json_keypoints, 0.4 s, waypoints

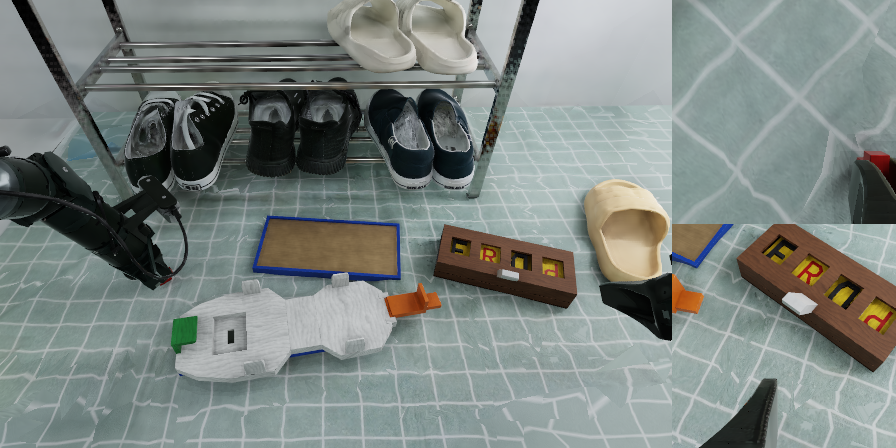R 251 -284 184, 66 27 -71, 37 -93 -1, 94. L 381 296 32, 21 -22 -95, -74 -67 -1, 8. Camera 2 35 527, 69 0 -72, -1 -100 0
{"right": {"points": [171.9, -315.9, 269.2, 229.6, -231.1, 184.9, 271.5, -336.7, 183.9]}, "left": {"points": [355.9, 322.2, 146.0, 371.2, 286.6, 31.6, 391.7, 305.1, 32.0]}}

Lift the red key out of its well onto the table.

{"right": {"points": [172.6, -315.8, 269.7, 229.5, -230.3, 185.0, 271.8, -337.5, 183.6]}, "left": {"points": [356.9, 320.0, 143.3, 374.9, 285.6, 29.4, 389.6, 299.2, 29.3]}}
